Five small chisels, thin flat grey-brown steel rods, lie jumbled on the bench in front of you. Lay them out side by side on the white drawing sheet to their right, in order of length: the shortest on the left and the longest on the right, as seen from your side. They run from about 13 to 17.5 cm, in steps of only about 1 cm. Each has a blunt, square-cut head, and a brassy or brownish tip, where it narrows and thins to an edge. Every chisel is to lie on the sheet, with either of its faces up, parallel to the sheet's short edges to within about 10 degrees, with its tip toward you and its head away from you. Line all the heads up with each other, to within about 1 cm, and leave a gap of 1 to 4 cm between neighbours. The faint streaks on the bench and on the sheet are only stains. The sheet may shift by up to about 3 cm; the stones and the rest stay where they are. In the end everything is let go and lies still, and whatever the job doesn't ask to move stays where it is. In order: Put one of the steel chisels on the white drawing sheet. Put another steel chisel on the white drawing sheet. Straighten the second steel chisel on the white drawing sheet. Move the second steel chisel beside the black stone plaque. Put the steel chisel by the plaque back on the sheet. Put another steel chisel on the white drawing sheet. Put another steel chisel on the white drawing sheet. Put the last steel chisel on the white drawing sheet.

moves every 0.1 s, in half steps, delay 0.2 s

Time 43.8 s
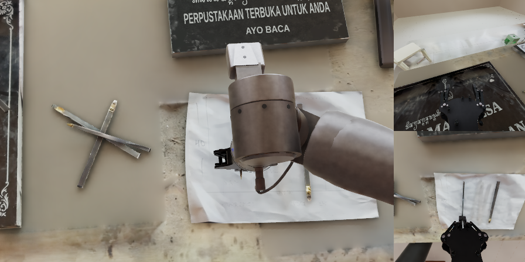C577 R517685282498600500600502504003e581590244 L364661324515556581598502480071e374653197

R500494556499504537497
R504492569499504546497
R505494575499504550497
R508500578498506552497
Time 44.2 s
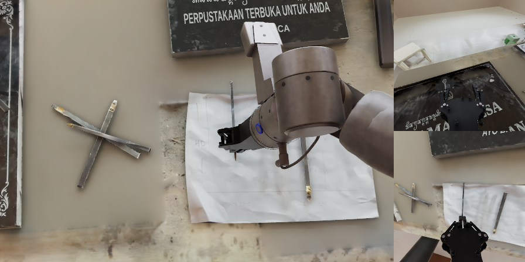C577 R514684290474597499596526504003e582590240 L364661324515556581598502480071e374653197

R507504576498506552497
R505508575498504552497
R503510574498502552497
R502512573498502552498
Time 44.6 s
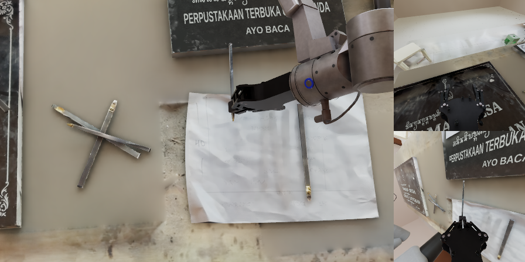C577 R513682306438579500579561503003e581592242 L364661324515556581598502480071e374653197

R499512573498504552498
R499520564496504542498
R500528551497502533498e416572569
R501534533498500515498
